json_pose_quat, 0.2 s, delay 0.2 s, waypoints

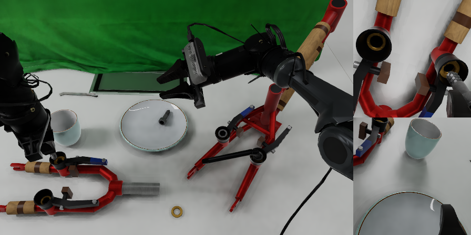R 470 53 149, -2 90 -44, 92 19 34, 34. L 326 279 122, 9 -1 -100, 93 37 8, 21. Camera 33 40 536, 67 -3 -75, 0 -100 3
{"right": {"position": [0.470, 0.053, 0.149], "rotation": [0.300, -0.463, -0.712, -0.435], "gripper": 0.034}, "left": {"position": [0.326, 0.279, 0.122], "rotation": [0.039, 0.562, 0.826, 0.021], "gripper": 0.021}}

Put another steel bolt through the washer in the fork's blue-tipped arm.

{"right": {"position": [0.469, 0.053, 0.148], "rotation": [0.298, -0.458, -0.714, -0.438]}, "left": {"position": [0.330, 0.281, 0.109], "rotation": [0.020, 0.559, 0.829, 0.013], "gripper": 0.009}}
